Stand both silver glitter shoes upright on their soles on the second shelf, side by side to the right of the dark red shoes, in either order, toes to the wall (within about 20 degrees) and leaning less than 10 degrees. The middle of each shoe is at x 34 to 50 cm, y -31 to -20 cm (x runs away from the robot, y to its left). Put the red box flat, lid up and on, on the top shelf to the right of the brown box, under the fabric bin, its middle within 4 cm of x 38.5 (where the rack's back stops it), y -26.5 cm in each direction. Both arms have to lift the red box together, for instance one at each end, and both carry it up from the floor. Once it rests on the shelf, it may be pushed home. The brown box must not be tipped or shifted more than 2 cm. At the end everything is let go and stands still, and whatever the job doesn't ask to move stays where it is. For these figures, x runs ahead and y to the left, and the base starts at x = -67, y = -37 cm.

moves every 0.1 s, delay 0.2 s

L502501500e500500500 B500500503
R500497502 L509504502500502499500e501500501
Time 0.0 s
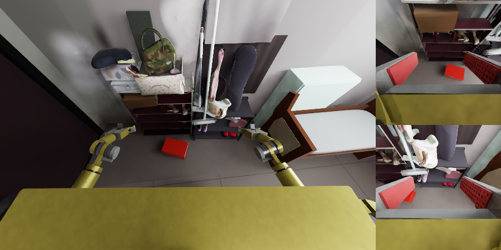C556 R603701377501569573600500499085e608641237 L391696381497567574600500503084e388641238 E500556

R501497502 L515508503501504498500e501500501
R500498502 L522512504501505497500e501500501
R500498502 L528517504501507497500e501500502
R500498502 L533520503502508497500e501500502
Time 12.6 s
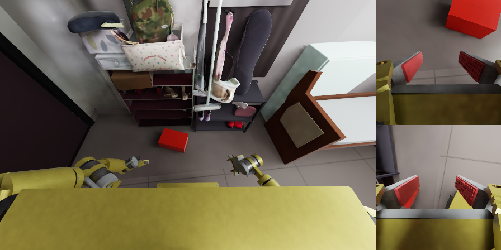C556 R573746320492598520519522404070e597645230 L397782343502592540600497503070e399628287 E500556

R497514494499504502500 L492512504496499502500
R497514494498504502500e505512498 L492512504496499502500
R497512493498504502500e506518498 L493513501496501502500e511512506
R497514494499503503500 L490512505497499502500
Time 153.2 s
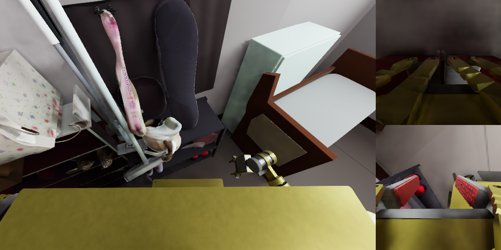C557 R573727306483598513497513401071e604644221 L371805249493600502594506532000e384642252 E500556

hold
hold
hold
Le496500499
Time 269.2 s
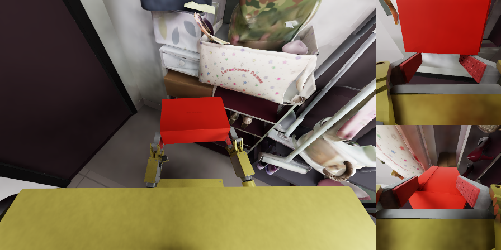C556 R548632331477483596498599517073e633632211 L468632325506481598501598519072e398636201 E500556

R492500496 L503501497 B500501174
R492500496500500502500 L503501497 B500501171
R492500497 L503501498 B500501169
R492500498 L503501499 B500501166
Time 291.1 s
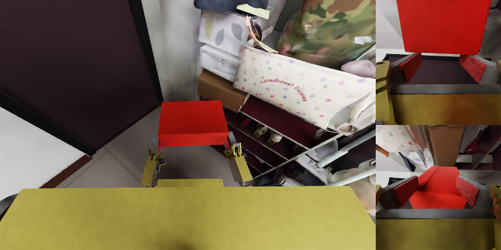C556 R549632327480483596498599517073e629630202 L469632324510482598502598518072e394633204 E500556

R498500499 B500501037
R498500499 L502501499 B500501056
R498500499 L502501499 B500501077
R498501499 B500501098
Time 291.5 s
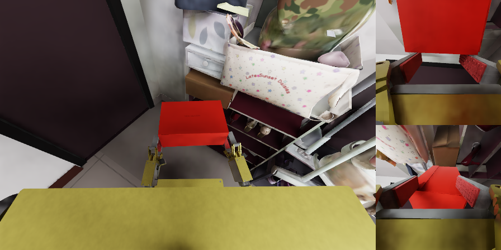C556 R550633323484483597499599517073e626631200 L470634324514482597503598518072e391635203 E500556

R498501499 L502500499 B500501114
R498500499 B500501121
R498500499 L502501499 B500501123
R498500499 L502501500 B500501121
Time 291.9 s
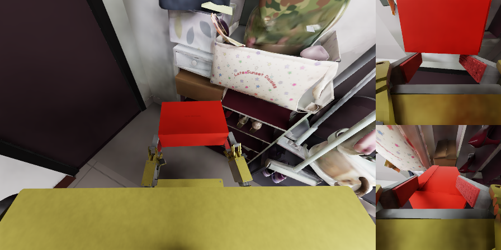C556 R546634332477483596498599516073e630631211 L466634328508482598501598518072e394635204 E500556

R498500499 B500501120
R498500499 L502500499 B500501123
R498500499 L502500499 B500501126
R498500499 L502501499 B500501126
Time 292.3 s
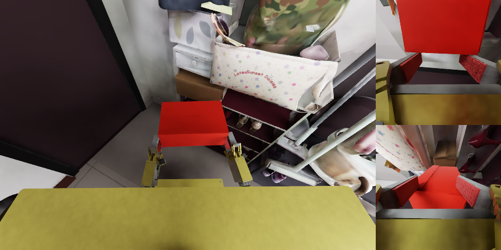C556 R546634332478483596498599516073e629631210 L467634328509482598501598518072e394635205 E500556

R498500499 L502501499 B500501126
R498500499 L502500499 B500501129
R498500499 L502500499 B500501135
R498500499 L502501500 B500501145
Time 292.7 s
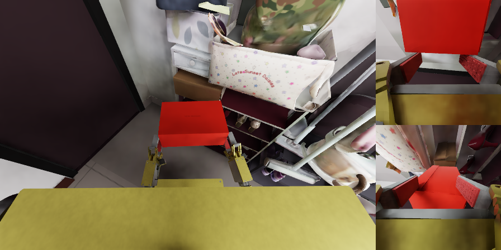C556 R548634331479483596498599517073e629631208 L468634328510482598502598518072e393635207 E500556

R498500499 B500501159
R498500499 L502500499 B500501178
R498500499 L502500499 B500501201
R498500499 L502501499 B500501222
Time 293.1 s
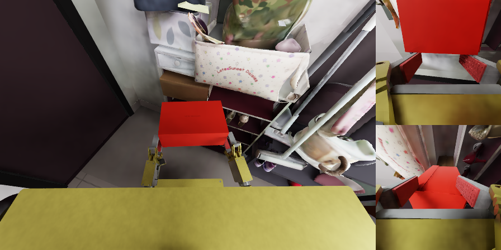C556 R550634325482483597498599517073e628632201 L470634324513482597502598518072e393636204 E500556

R498500499 L502501499 B500501241
R498500499 L502501499 B500501259
R498500499 L502500499 B500501282
R498500500 L502500499 B500501311
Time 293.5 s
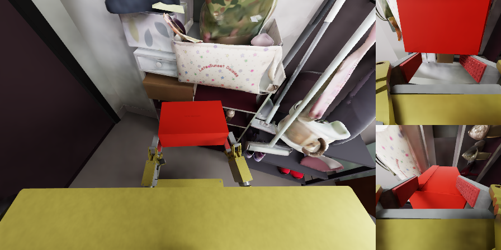C557 R555631321487483598499599517073e625629192 L475631325518482597503598518072e392633210 E500556

R498500499 B500501347
R498500499 B500501385
R498500499 B500501421
R498500499 B500501450
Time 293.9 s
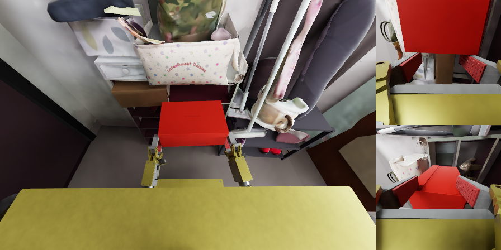C556 R552632317486483598499599517073e626630193 L472632320516482597503598518072e391633200 E500556

R498500499 B500501472
R498500499 L502501500 B500501487
R498500499 B500501494
R498500499 L502500499
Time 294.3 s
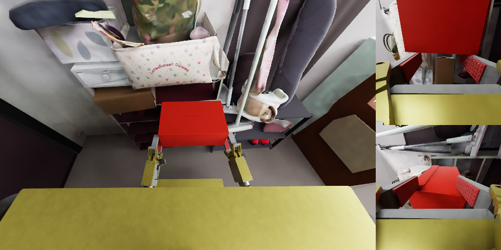C556 R547636330479483596498599516073e628634209 L467636328510482598502598518072e393637205 E500556

R498500499 L502500499
R498500499 L502501499
R498500499 L502501499
R498501499 L502500499 B500501494
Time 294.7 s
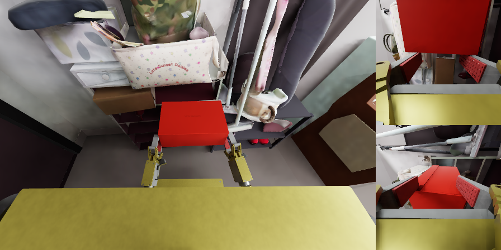C556 R546636330478483596498599516073e628634209 L466636327509482598501598518072e393637205 E500556

R498501499
R498500499 L502501500
R498500499 L502501500
R498500499 L502500499
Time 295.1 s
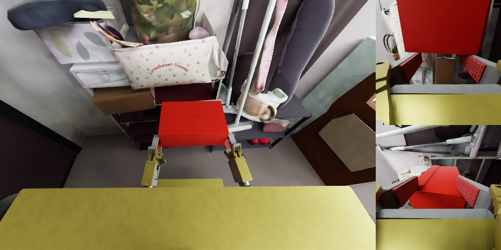C556 R546636330479484596498599516073e628634209 L467636327509482598501598518072e393637205 E500556

R498500499 L502500499
R498500500 L502501499
R498500499 L502501499
R498500499 L502501499
R498500499 L502500499
R498500499
R498501499
R498500499
R498500499 L502501500
R498500500 L502500500
R498500499 L502500499
R498500499 L502501499
R498500499 L502501499
R498500499 L502500499
R498500499 L502500500
R498500499 L502501500
R498500499 L502501499
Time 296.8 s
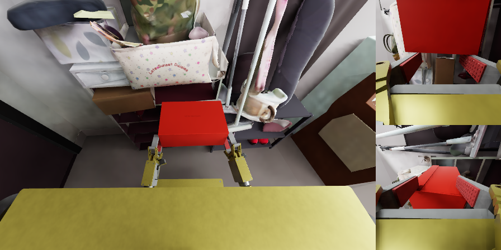C556 R546636330479483596498599516073e628634209 L466636327509482598501598518072e393637205 E500556

R498500499 L502501499
R498500499 L502501499
R498500499
R498500499 L502500499
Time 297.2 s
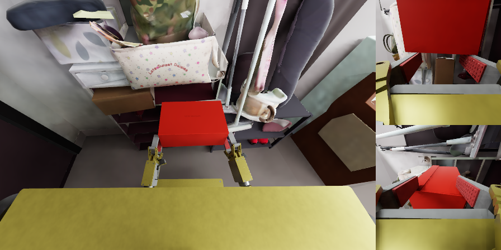C556 R546636330479483596498599516073e628634209 L466636327509482598502598518072e393637204 E500556

R498500499
R498500499
R498501499 L502501499
R498500499
R498500499
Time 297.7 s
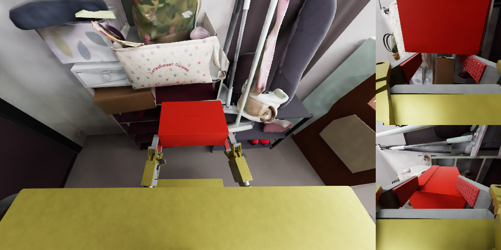C556 R546636330479483596498599516073e628634209 L467636327510482598501598518072e393637205 E500556

R498500499
R498500500
R498500499 B500501493
R498500499 B500501490
